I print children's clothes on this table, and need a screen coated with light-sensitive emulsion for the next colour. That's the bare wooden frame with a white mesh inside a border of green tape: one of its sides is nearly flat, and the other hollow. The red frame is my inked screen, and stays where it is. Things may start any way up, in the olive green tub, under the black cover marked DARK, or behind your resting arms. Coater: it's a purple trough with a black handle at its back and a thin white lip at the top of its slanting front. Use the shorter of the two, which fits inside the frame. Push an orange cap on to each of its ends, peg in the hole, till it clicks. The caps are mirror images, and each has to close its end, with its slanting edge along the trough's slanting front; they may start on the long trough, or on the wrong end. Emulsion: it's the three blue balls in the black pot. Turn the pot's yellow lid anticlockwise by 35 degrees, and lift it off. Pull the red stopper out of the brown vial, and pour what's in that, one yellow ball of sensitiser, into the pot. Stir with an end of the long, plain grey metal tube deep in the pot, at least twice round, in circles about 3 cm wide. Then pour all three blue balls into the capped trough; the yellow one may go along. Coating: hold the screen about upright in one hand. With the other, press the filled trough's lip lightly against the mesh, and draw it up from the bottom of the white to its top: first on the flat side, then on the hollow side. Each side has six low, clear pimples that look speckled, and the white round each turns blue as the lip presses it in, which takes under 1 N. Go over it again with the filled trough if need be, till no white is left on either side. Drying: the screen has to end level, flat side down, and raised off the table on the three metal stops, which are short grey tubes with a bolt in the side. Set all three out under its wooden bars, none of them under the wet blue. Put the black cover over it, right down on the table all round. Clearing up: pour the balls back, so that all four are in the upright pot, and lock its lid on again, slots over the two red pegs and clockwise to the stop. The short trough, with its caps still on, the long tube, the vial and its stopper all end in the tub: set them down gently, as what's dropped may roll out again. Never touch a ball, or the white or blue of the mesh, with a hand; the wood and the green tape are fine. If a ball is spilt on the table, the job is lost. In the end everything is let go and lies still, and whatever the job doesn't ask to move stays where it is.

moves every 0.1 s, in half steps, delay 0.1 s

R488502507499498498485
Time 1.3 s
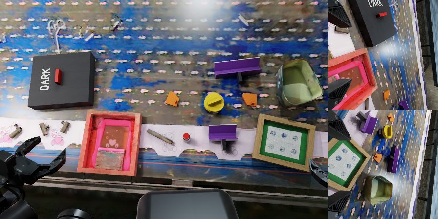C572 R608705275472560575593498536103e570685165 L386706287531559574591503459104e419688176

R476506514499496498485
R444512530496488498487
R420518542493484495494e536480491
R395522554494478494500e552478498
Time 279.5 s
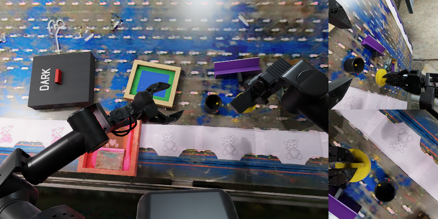C572 R557722323496600505436493577010e611646252 L500711324579543543544509411101e384669242

R384506523510468510490 L590604476494484482500
R413526521509474508490 L580590486496488486500
R434540513506480506490 L569580492496492489500
R467536507501490502490 L548550502496496493500e559544486
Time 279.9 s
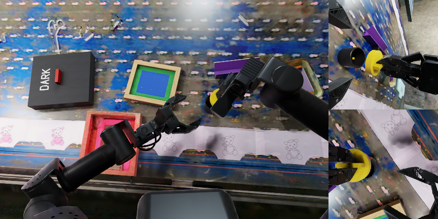C572 R536724327487599510422484561010e603651259 L516730322578535551554502416101e398685239

R482528501e484522505 L530532504e542528489
R495512503e494516497 L513512506
R496504498 L505504501
hold
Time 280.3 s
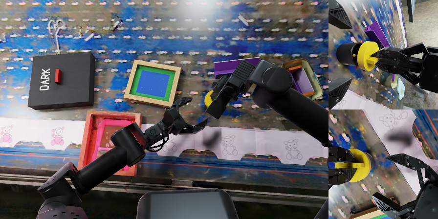C572 R532729328487599509421484558010e600654261 L521736323578535551555500416101e405691237

hold
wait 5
R502504499503498501490 L509510504502498499500
R502510499 L518518508
R503518498 L533534513
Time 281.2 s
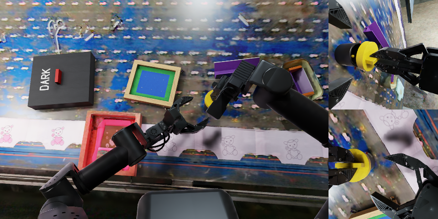C572 R532730328486598511420483558010e600654261 L522737324578534552555500417101e407692238

R504524500 L541544523502498499500
R504526500 L546546527
R501524497 L546548527
R496516500 L541540527
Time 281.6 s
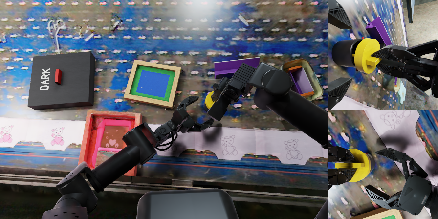C572 R533733328486598511420482558010e600655260 L529746328578533553556501417101e418695240

R492510502 L535534524
R490506506 L523522516
R490504506 L516512512
R492504507496500493490 L508504507
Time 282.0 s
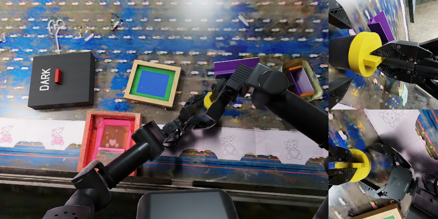C572 R532735328486598511420483558010e598656261 L535752331578533553556500417101e427696243

R494504506492500486490 L504500502
R493502508489500485490
R493504508490500487490
R497506506494500490490
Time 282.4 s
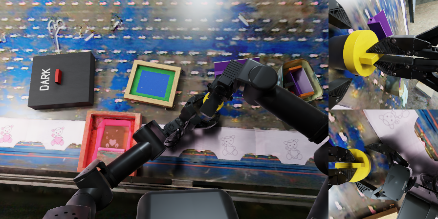C572 R531736329495600504419493558010e593656265 L536753332578533553556500417101e428696243

R498508504495500491490
R503506501497502495490
R503506501
R503504501
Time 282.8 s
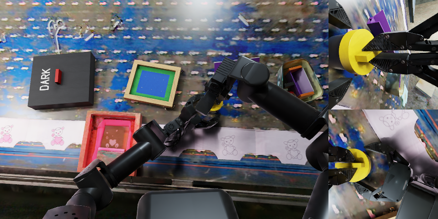C572 R531738329499600501419499558010e589657268 L536753332578533553556501417101e428696244

hold
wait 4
L500500500500500500460
L500500500500500500460
L500500500500500500460
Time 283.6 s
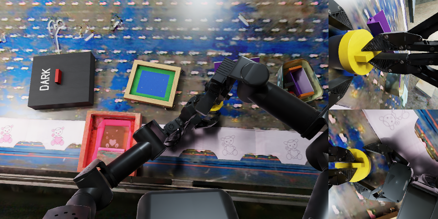C572 R531738329500600501419499559010e589657268 L536753332578533553556501417087e428696244

L500500500500500500460
L500500500498500501460
L500500500498500501460
L500500500500500500460
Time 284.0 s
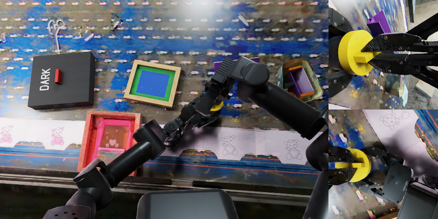C572 R531738329500600501419499559010e589657268 L536753332578533553556501417072e428696244

hold
hold
hold
hold
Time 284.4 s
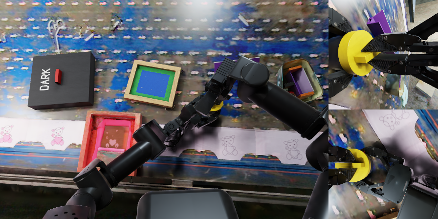C572 R531738329500600501419499559010e589657268 L536753332578533553556501417072e428696244

R500502500
R500506500
R500508500500502500490
R500508500500504500490
R500504500500518500490
R500502500500530500490
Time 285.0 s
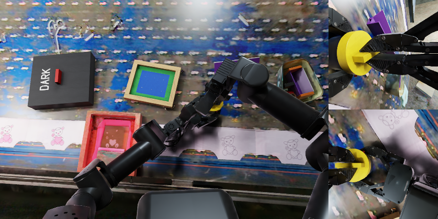C572 R531739329500600501421499562010e589657268 L536753332578533553556501417072e428696244

R499502498500536500490
R499502498500538500490
R499502498500540500490
R500502500500540500490
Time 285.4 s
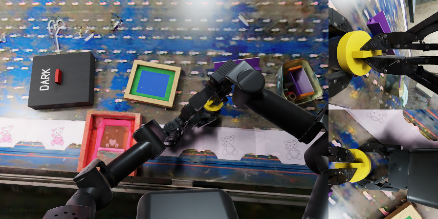C572 R531739329500600501441499580010e589660266 L535753332578533553556501417072e428696244

R500502500501538502490
R500502500501538502490
R500502500500534500490
R500502500500528500490
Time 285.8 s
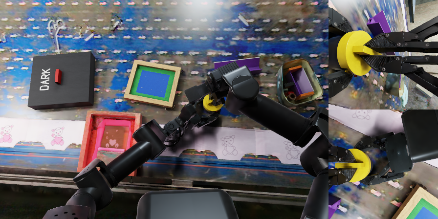C572 R531739329499600501465499594010e587663265 L535753332578533553556501417072e428696244

R500502500502514499490
R500500500500502500490
R500500500500494500490
R500500500500492500490
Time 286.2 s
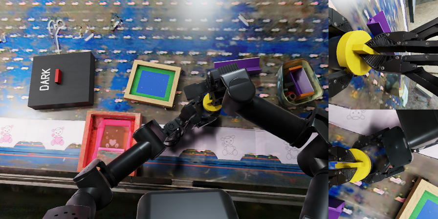C572 R531739329500600501473499596011e586664265 L536753332578533553556501417072e428696244

hold
Re503490505
Re503490505
hold
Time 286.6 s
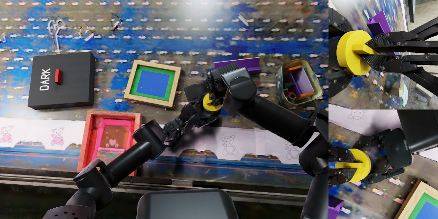C572 R531739329499600501470499595010e587663265 L536753332578533553556501417072e428696244

hold
hold
R501500502500498500526 L500500500500500500526
R501500502500500500526 L500500500500500500526
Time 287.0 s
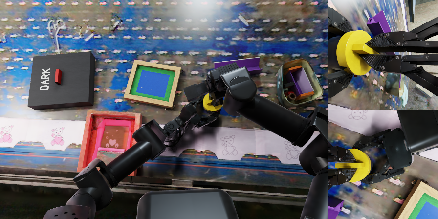C572 R531739329500600501470499595011e587663266 L536753332578533553556501417073e428696244

R500498500500500500522 L500500500500500500523
R500498500500500500509 L500500500500500500511
hold
hold
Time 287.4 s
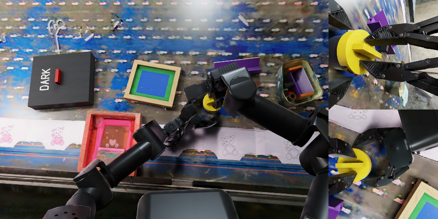C572 R531739329500600501470499595034e587662266 L536753332578533553556501417097e428696244

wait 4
R500490500 L495494499
R500482500 L491488496
R499462503 L476480491
R499448503 L466470485
